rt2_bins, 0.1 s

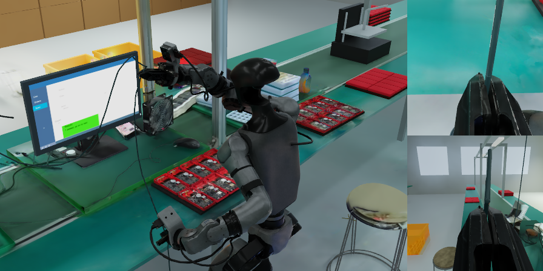R 171 314 519, 4 97 24, 100 -4 0, 3. L 56 356 66, 89 -10 -45, -4 -99 15, 3. Camera -796 1013 958, 64 -61 -47, -69 -72 0

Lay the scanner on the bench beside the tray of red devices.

0 128 128 126 126 128 128 255 126 129 128 129 128 130 255
